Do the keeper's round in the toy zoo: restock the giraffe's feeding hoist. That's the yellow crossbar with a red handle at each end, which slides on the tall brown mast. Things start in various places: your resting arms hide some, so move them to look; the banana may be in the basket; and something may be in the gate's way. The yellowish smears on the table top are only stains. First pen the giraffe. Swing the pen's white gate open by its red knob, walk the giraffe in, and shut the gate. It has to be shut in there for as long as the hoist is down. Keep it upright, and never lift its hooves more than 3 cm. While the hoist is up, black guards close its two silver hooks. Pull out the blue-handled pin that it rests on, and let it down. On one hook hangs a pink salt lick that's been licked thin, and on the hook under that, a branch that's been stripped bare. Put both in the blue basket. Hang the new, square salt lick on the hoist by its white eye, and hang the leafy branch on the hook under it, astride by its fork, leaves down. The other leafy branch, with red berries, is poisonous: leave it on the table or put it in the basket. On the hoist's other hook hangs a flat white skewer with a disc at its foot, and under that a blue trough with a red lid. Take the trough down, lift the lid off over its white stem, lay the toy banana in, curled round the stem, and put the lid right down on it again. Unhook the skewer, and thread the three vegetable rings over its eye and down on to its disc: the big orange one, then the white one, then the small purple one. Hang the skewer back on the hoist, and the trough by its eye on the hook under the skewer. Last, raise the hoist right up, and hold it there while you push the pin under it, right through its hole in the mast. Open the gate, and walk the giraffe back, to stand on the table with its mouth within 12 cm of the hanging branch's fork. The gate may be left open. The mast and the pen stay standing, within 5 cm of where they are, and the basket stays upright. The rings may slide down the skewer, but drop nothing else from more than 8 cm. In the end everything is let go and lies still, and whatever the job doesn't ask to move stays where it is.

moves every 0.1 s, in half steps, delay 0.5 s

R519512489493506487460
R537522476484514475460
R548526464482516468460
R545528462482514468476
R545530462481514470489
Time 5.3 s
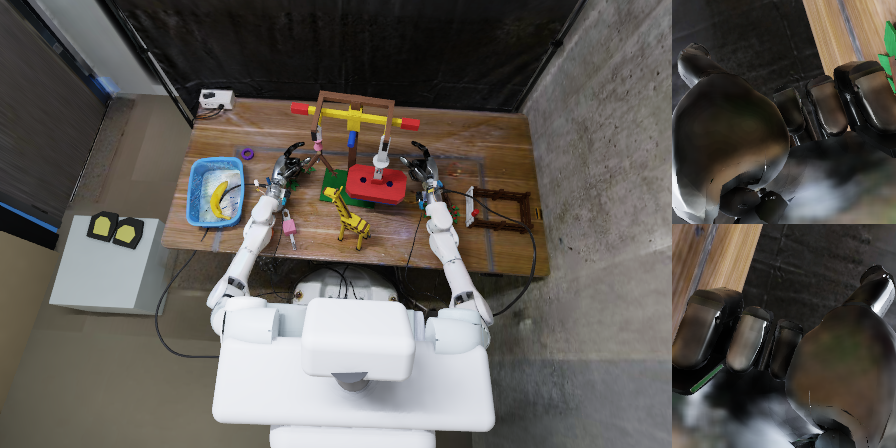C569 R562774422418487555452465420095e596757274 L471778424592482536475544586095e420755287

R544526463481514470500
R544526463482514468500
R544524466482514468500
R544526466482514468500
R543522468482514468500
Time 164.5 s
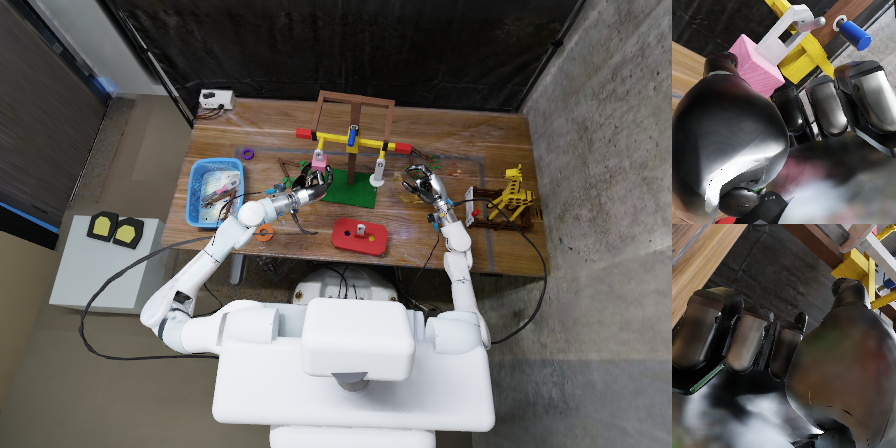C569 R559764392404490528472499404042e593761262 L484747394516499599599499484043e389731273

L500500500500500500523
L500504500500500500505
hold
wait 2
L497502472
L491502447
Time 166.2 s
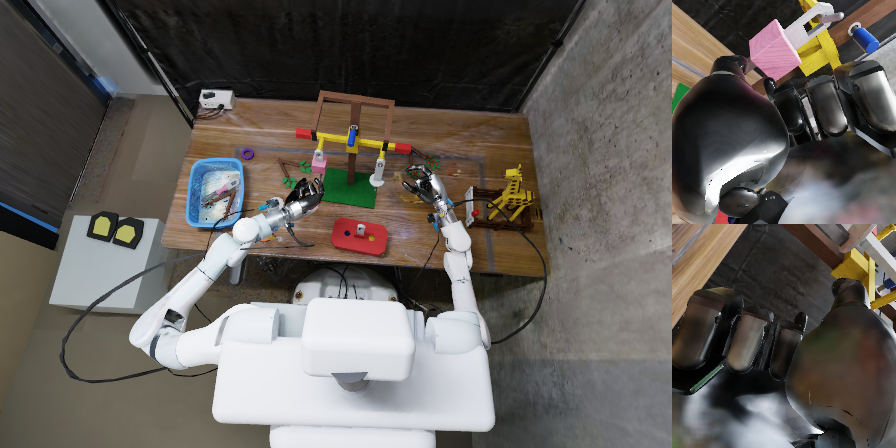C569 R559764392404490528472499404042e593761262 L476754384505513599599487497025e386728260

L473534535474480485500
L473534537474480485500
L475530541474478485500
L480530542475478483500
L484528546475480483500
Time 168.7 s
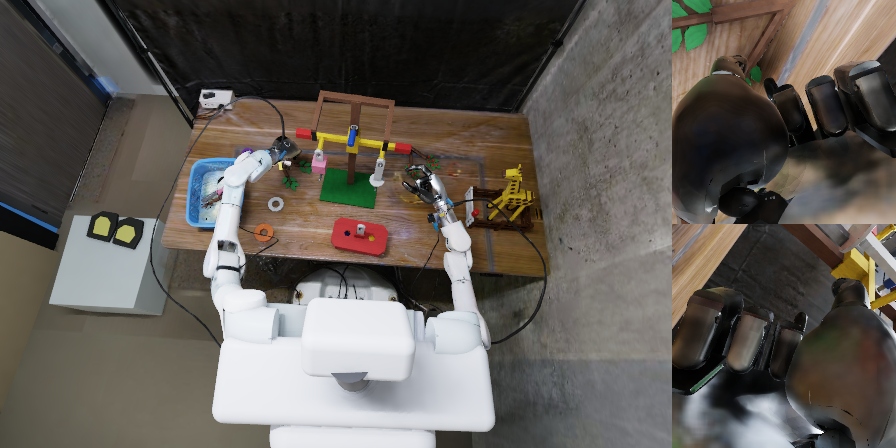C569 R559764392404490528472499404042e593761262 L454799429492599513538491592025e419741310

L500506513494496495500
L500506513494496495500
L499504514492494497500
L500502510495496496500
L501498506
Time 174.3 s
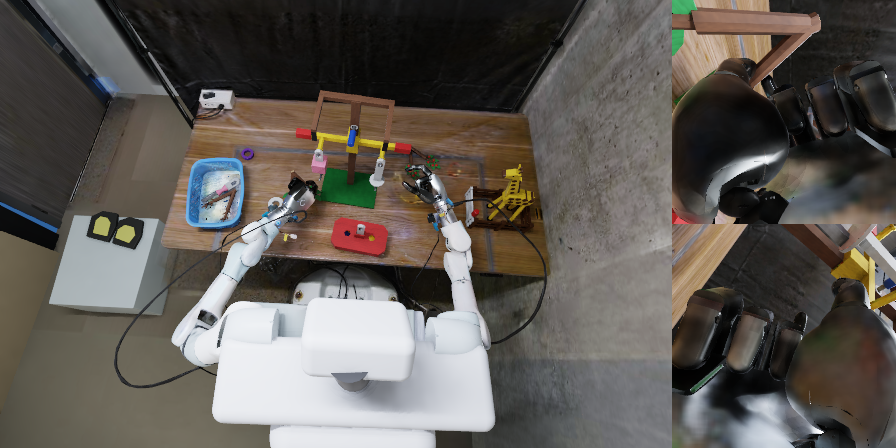C569 R559764392404490528472499404042e593761262 L470784395495547588576445534011e402749261

L550472485533516510493
L551468489533516510493e512510527
L553466491533516510493e511510531
L534478496519510505493
L513494500504504501493
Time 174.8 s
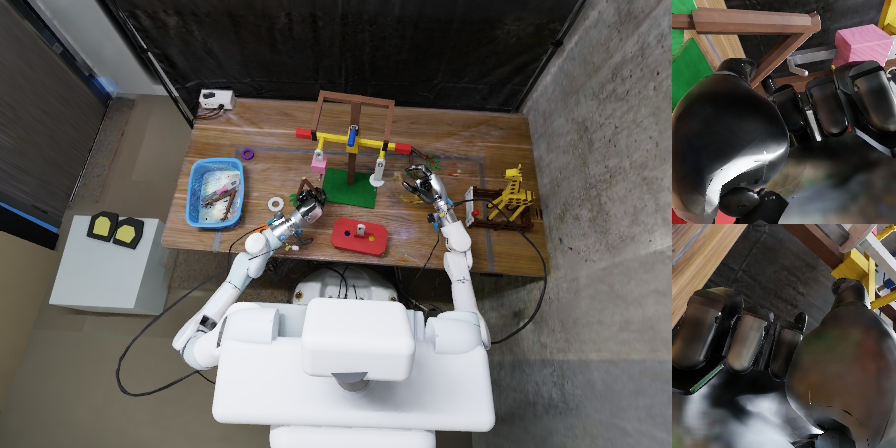C569 R559764392404490528472499404042e593761262 L479779387505521598585449506011e403750258

hold
hold
hold
hold
hold
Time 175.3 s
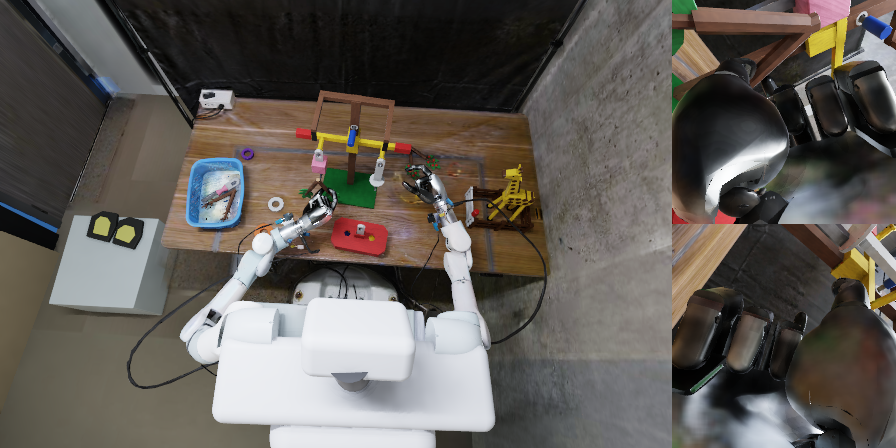C569 R559764392404490528472499404042e593761262 L489772385515499599589456486011e406752262

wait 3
L498502499501504498493
L498502499502508497493
L499504512502506497493
L500502523502504497493
L503500532
L505498539
L505498527
L504504521
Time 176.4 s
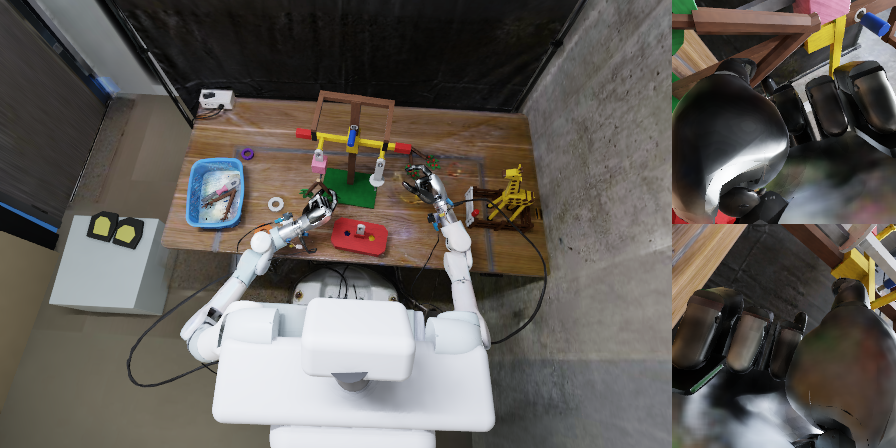C569 R559764392404490528472499404042e593761262 L489773384519498598587455482011e406752264

L504510518
L503506515
L501506511
L503510510
L503512510
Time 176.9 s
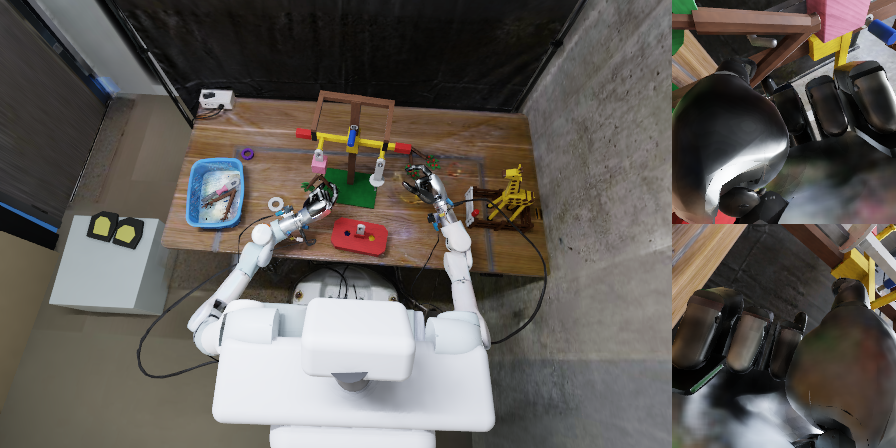C569 R559764392404490528472499404042e593761262 L490773391521497598587454480011e410754270

L501510508e502498514
L501510508e500498516
L501514508
L501508506
hold
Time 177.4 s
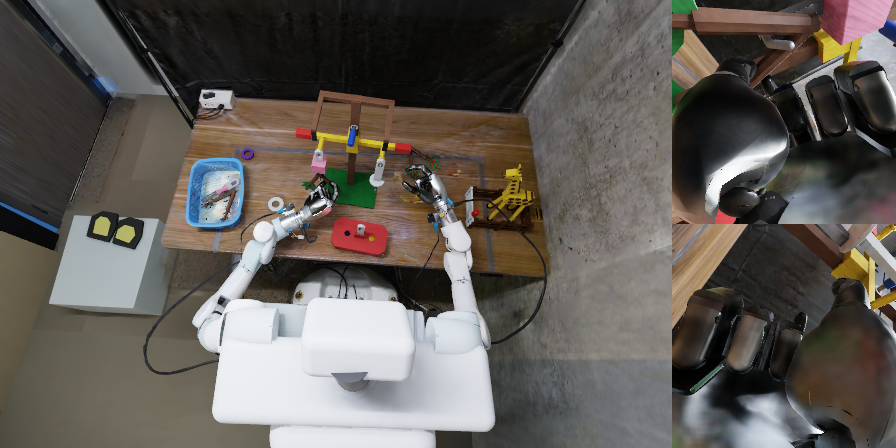C569 R559764392404490528472499404042e593761262 L491776394521497598587454480011e412755273

hold
hold
R470504497500500500483 L500498500502500501521
R441510494500500500483 L500500500500500500521
R448510492499498502493 L500500500500500500515
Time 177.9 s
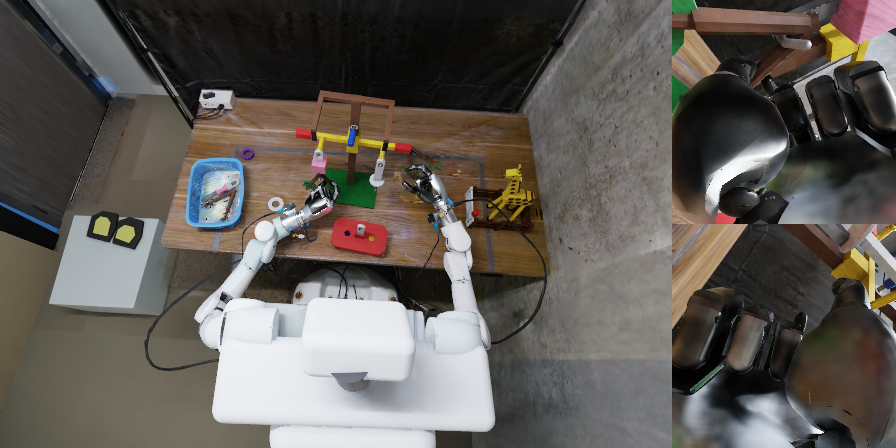C569 R559764392404490528472499404042e593761261 L491778395521497598587454480011e413755275

R449512493 L494500475
R441510494 L488502447
R451508492 L490504457
R478506493 L484510459494496495540
L473508456489492489540
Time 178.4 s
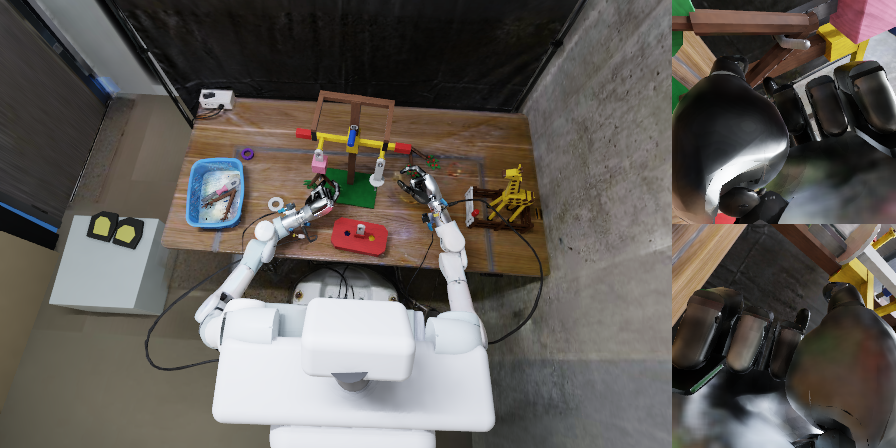C569 R553765391405490528472499404026e591762261 L491778395521497598587454480025e413755274

L465516457479490481540e475486450
L463520469474488477524e479486456
L463518476473486476512
L466520476473486476500
L463518476473486476500
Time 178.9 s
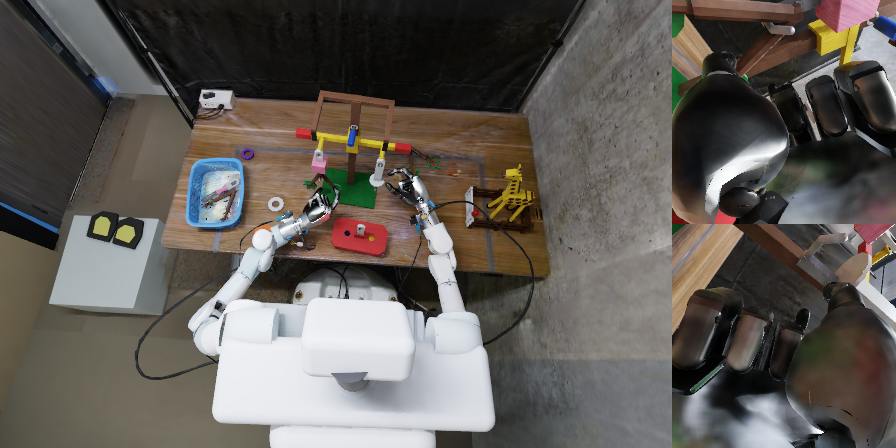C569 R544766390404490528472499404026e588763260 L489778387519498598586452482055e409754268

L464520477473486476500
L464518477473486476500
L463518479473486476500
L462516478473486476500
L462516478473486476500
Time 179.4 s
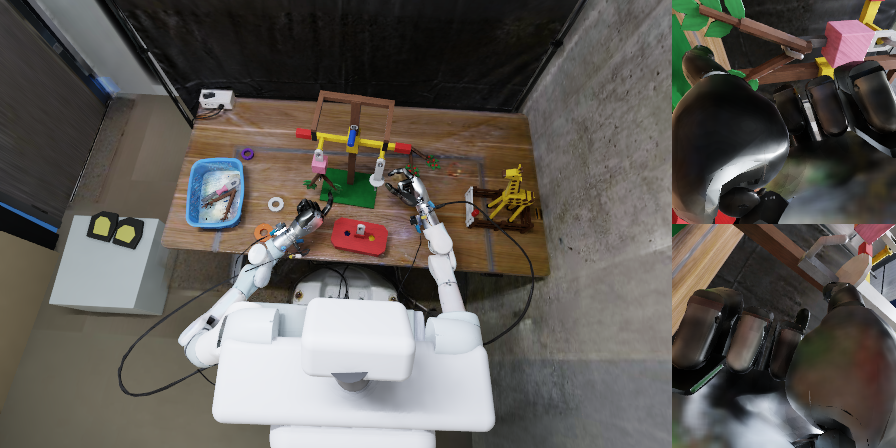C569 R544766390404490528472499404026e588763260 L479781381509517598574433505086e405751257

L464516477473486476500
L463516479473486476500
L463516479474486475500
L463514479474486475500
L463516479473486476500
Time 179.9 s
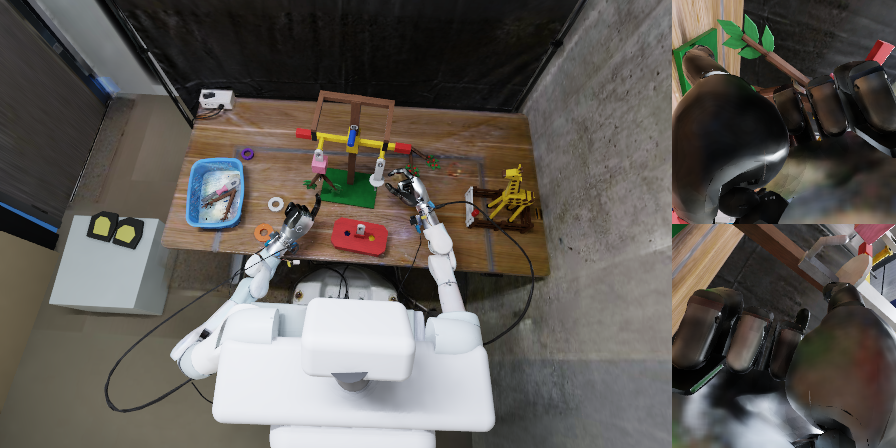C569 R544766390404490528472499404026e588763259 L470785377503539592555422531086e403748248

L463514479473486476500
L463512479473486476500
L463512479476488476500
L462512480476488476500
L462514480473486476500
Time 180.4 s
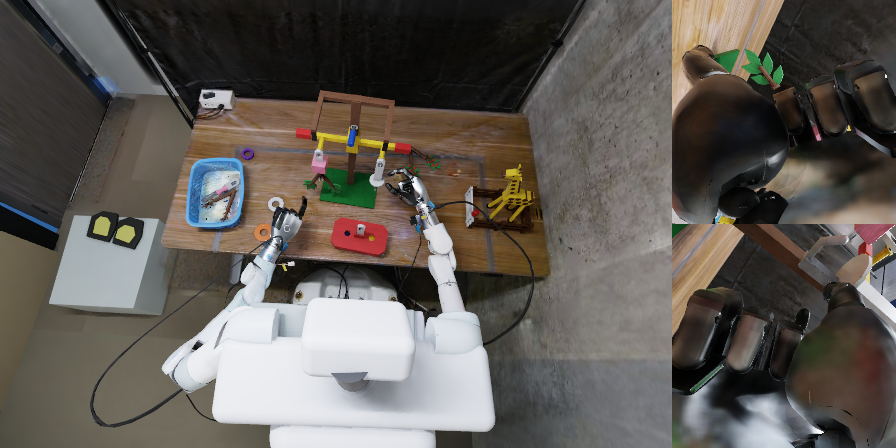C569 R544766390404490528472499404026e588763259 L461789373503559581531422555086e401744240

L462510480473486476500
L462510480474486477500
L461510482474486477500
L461510482474486475500
L460510484476486476500
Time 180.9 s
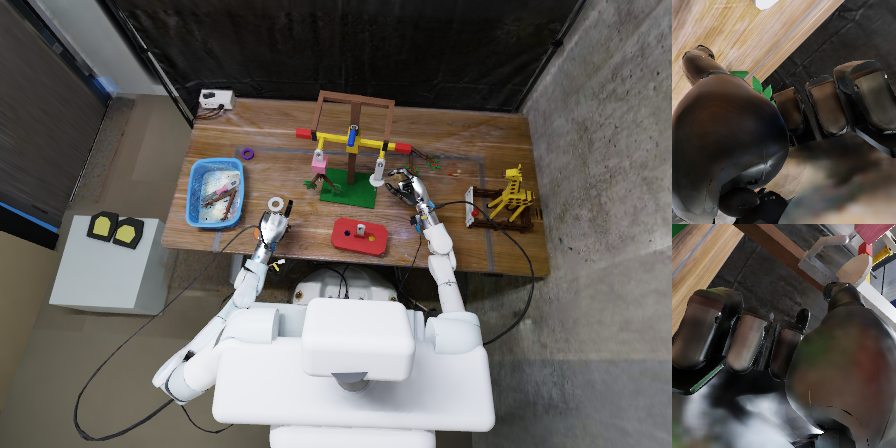C569 R544766390404490528472499404026e588763259 L451793369510575566506434575086e399739234

L460510484474486477500
L460510484474486477500
L460508484476486476500
L461508485477486477500
L466506488481490482500e494488495
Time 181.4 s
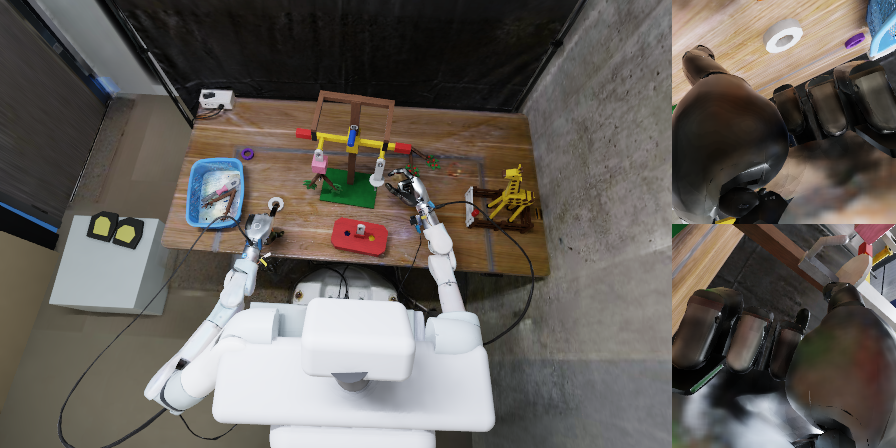C569 R544766390404490528472499404026e588763259 L442797364521585548482455588086e397735229

L472504491484492488500e491488498
L482502494492496494500
L484504495494496495500
L485506493491496493500
L482506494489494491500
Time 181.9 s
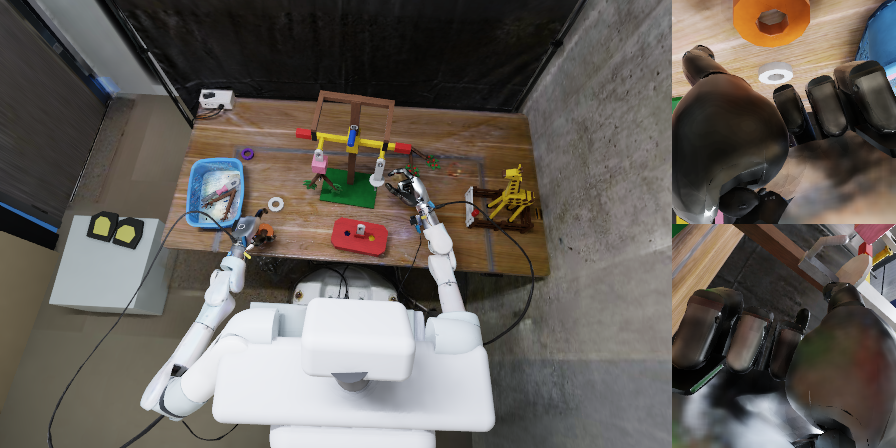C569 R544766390404490528472499404026e588763259 L434800360535588532464481591086e397732226

L482504494491494493500
L482504494491494493500
L484504495492496494500
L490504497
L493502499
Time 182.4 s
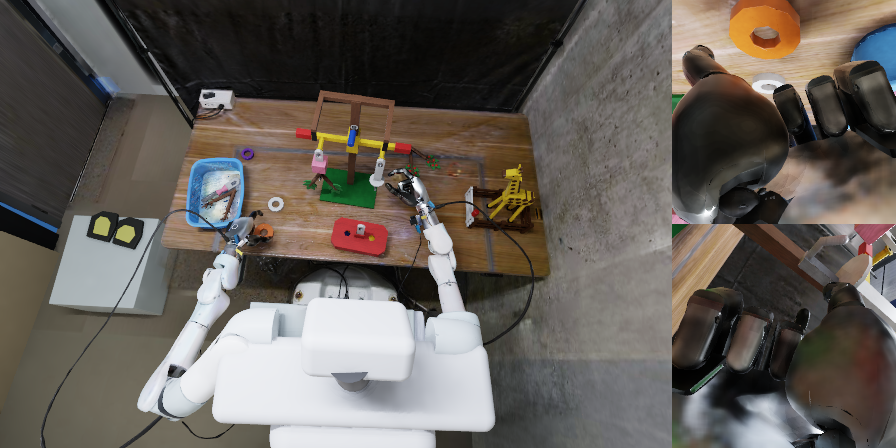C569 R544766390404490528472499404026e588763259 L430801359541587526459493591086e396731225

hold
hold
hold
hold
R479500504 L498520499
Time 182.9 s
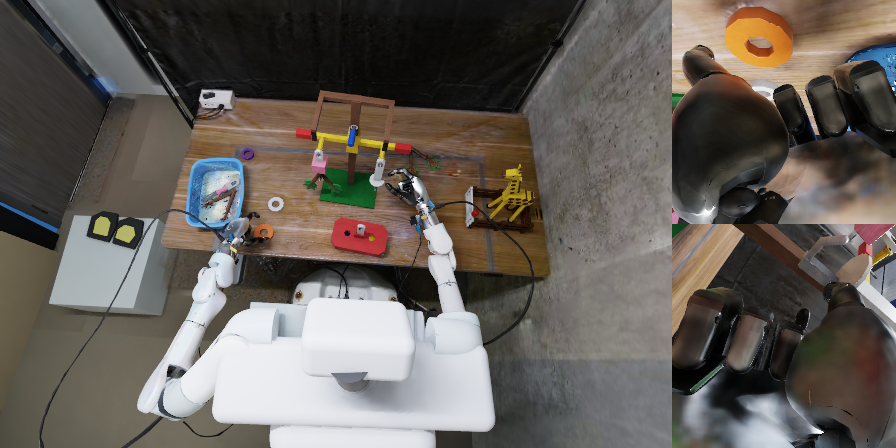C569 R544766390404490528472499404026e587763259 L427802358545587522456500590086e396731225

R458500508498498499500 L500544497
R449498506 L501550496
R458492508 L504544498
R469492507 L503532500
R472494506 L503528500
R485494503500498500474 L502514501500500500460
R493494502500498500474 L502506501500500500460
R499494502501500498492 L502500501500500500460
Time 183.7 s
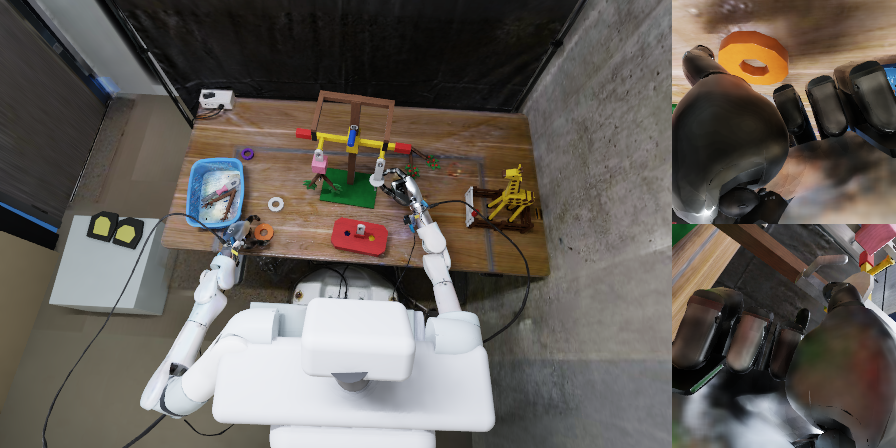C569 R537767391404491527473498404026e585764260 L427809357545587522456500590086e397733226

R500496503501500498492 L503502500500500500460
R500496503500500500492 L503500500500500500460
R502490501 L503478500
R500482500 L502456501
R499480492 L500440503
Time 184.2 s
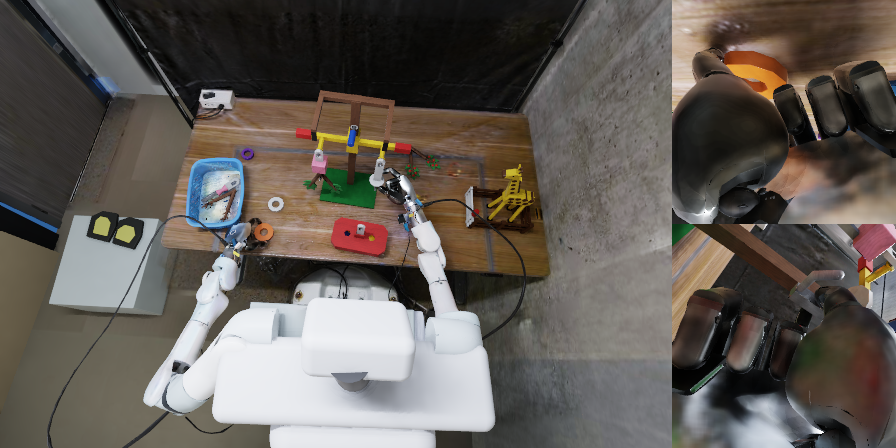C569 R533767392404491527473497404011e584764260 L427813357545587522456500590069e398734228

R500482484 L499438502
R501490488 L500462500
R501492486 L500484500
R501490483
R498486473
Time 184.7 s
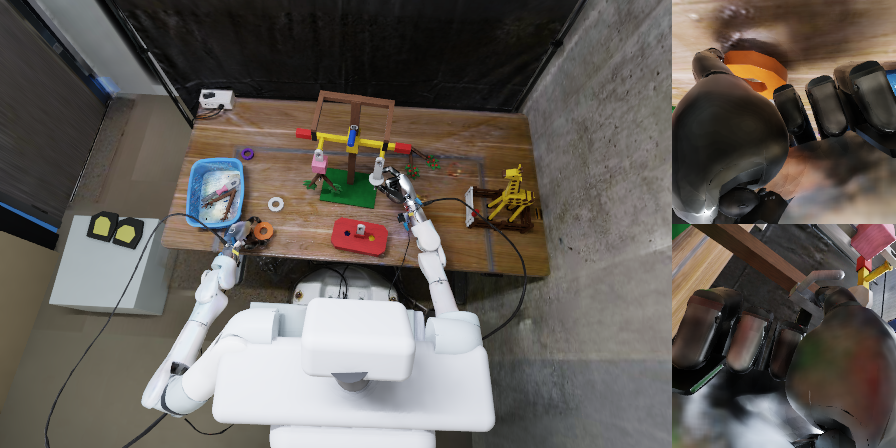C569 R532765392404491527473497404011e584764260 L427808357545587521456501590069e397733227

R499488472
R499492479
R499498482
R498498483
R498498483
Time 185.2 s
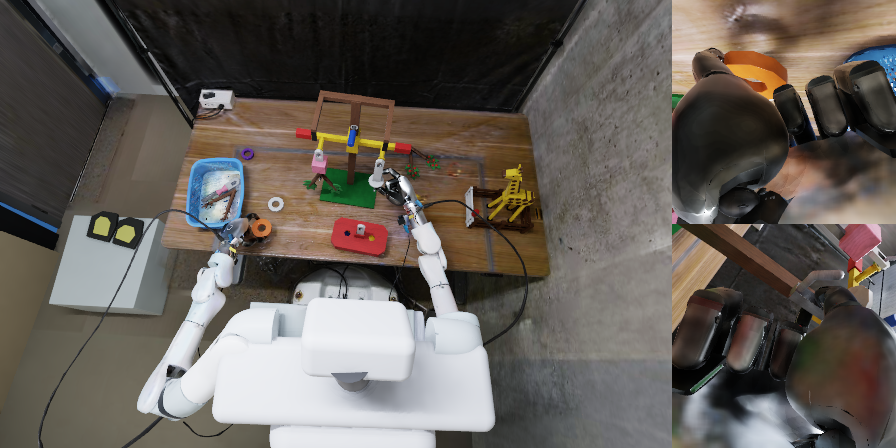C569 R532762388404491527473498404011e585764255 L427802358545587522456500590069e396731225

R500498484
R500498484
R500498484
R501500488
R502500494
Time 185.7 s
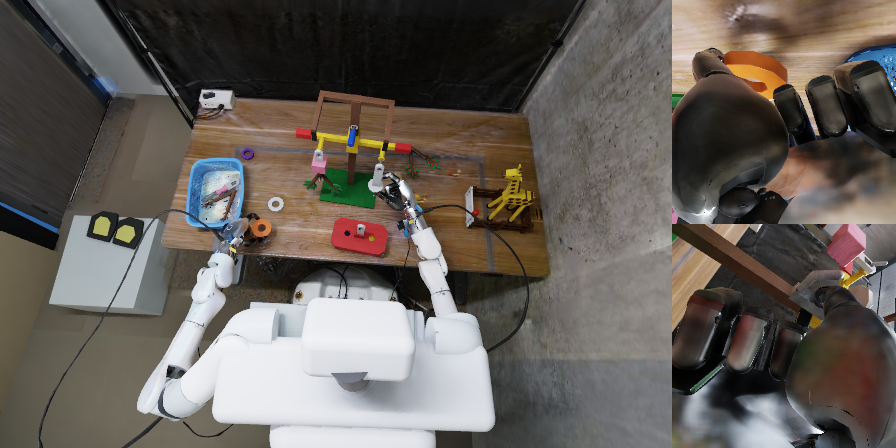C569 R531761383404491527473498404011e585764250 L427802358545587522456500590069e396731225

hold
hold
hold
hold
hold
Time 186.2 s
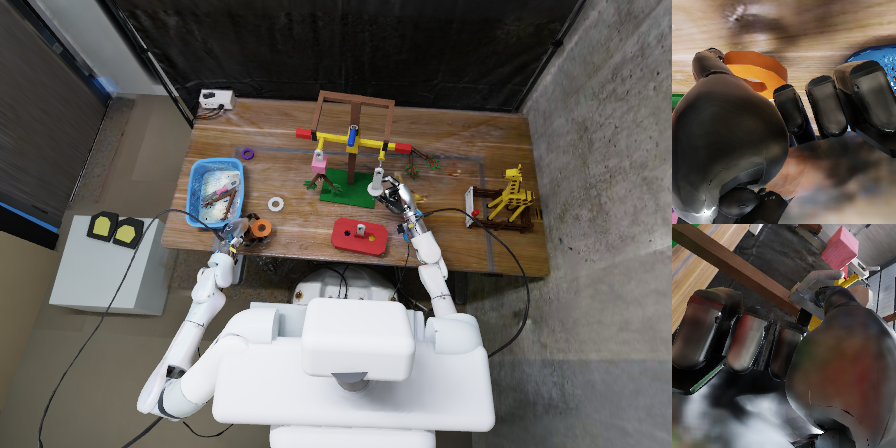C569 R531761380404491527473497404011e585763247 L427802358545587522456500590069e396730225

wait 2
R472496493502506501492 L513474500500506500490
R444492487502514501492 L524446498502514501490
R422490477499516502492 L532426502503518502490
R446492481499510502492 L520450500502512501490
R450486483500508503492 L520452500502512501490
R442484490499510502492 L524444498500516500490
R421478484500510503492 L532426502502518501490
R447482487500506503492 L518450504503512502490
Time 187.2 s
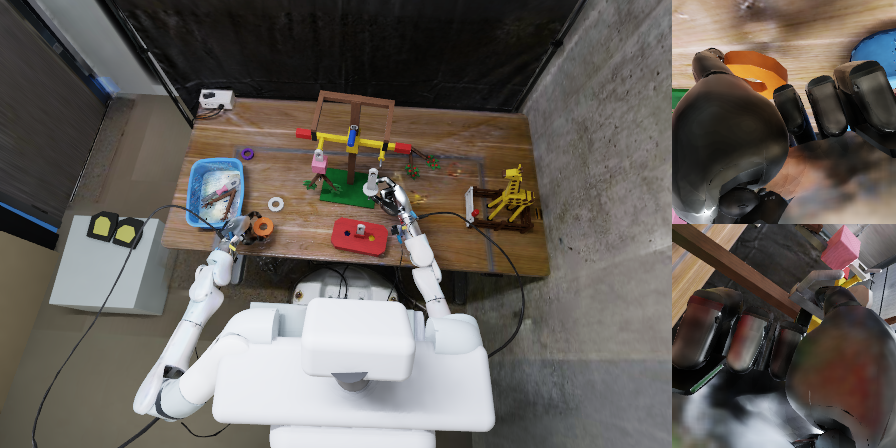C569 R525760379406492534466499406011e582764244 L430796357546587519461500592069e395728225

R449488488499506504492 L519450502502512501490
R442492490499510502492 L522444497499514502490
R420488483499510502492 L529426502503518502490
R444488487500506503492 L519448502503512502490
R450502486499506504492 L518450504502510501490
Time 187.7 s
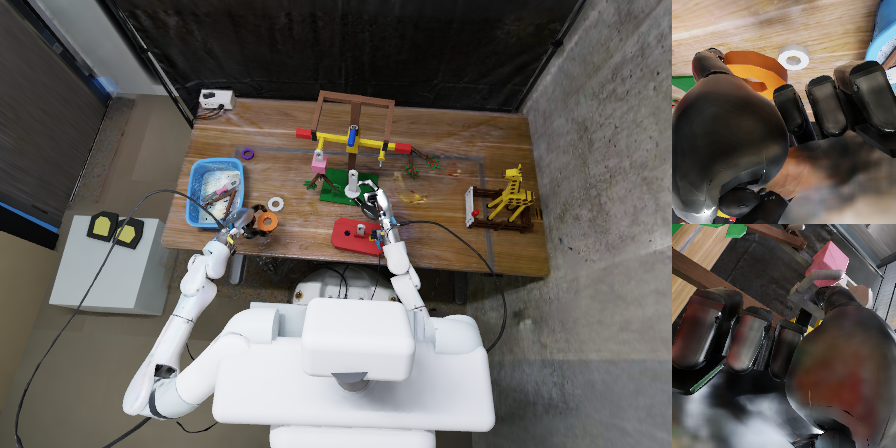C569 R511756376410492542458499409011e571765238 L436782357548587514472500596069e391724226

R447518487499510502492 L524440501502514501490
R453516486e488500503 L516452505503510502490e493498515
R451514485499506502492 L518450506503512502490
R468510493 L515464504503508500490
R472504493e499502507 L507474508504504501490e495498509
